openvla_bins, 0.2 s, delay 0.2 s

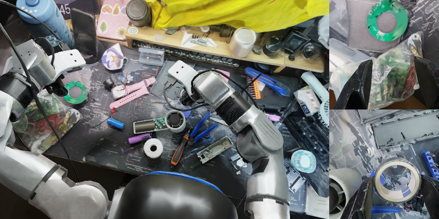R 69 -41 714, -20 9 98, 68 -71 20, 49. L -284 -61 656, -9 25 96, 56 81 -16, 44. Camera 737, 0 -26 -96

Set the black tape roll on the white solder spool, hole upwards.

98 131 119 143 113 77 16 128 128 128 128 128 128 137
